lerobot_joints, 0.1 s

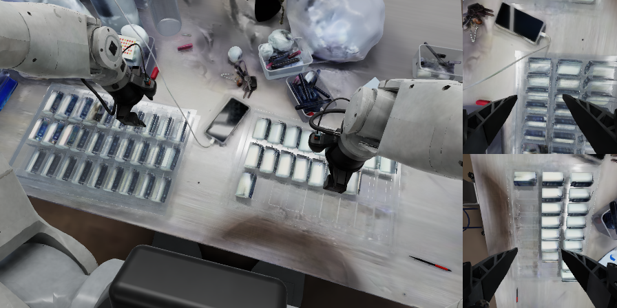R joints -121 75 98 -115 82 15 33, 353 -197 186, 0 0 -100, 100 -5 0, 79. L joints 134 66 -85 -95 -74 -6 -36, 419 307 145, 6 -15 -99, -100 -9 -5, 79. Camera 89 -17 815, 36 9 -93, 24 -97 0
{"right_j1.pos": -121.3, "right_j2.pos": 75.3, "right_j3.pos": 98.4, "right_j4.pos": -115.1, "right_j5.pos": 82.4, "right_j6.pos": 14.6, "right_j7.pos": 33.4, "right_grip.pos": 99, "left_j1.pos": 133.8, "left_j2.pos": 66.2, "left_j3.pos": -84.5, "left_j4.pos": -94.6, "left_j5.pos": -73.9, "left_j6.pos": -6.4, "left_j7.pos": -35.6, "left_grip.pos": 100}

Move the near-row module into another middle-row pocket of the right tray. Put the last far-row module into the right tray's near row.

{"right_j1.pos": -121.3, "right_j2.pos": 75.3, "right_j3.pos": 98.4, "right_j4.pos": -115.1, "right_j5.pos": 82.4, "right_j6.pos": 14.6, "right_j7.pos": 33.4, "right_grip.pos": 100, "left_j1.pos": 141.5, "left_j2.pos": 63.3, "left_j3.pos": -78.1, "left_j4.pos": -80.7, "left_j5.pos": -71.0, "left_j6.pos": -15.1, "left_j7.pos": -39.1, "left_grip.pos": 100}
